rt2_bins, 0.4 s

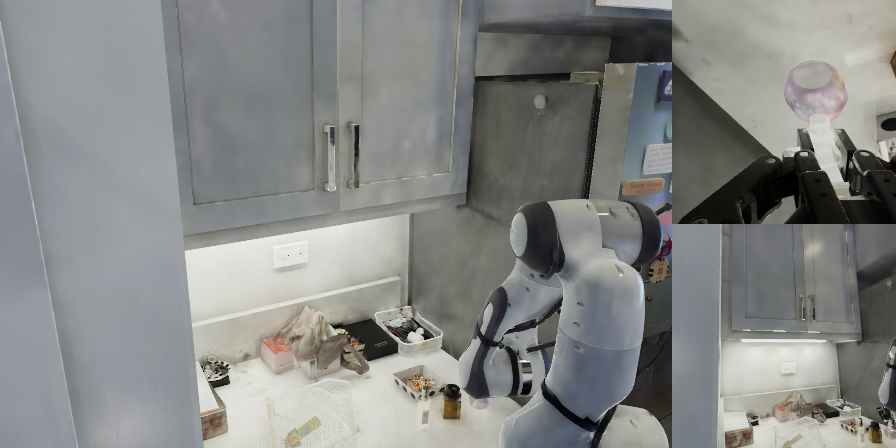R 400 -272 66, 46 -31 -83, 55 83 0, 22. Camera -325 714 851, 77 -56 -30, -59 -81 0

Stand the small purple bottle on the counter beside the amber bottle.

0 127 129 130 127 128 128 124
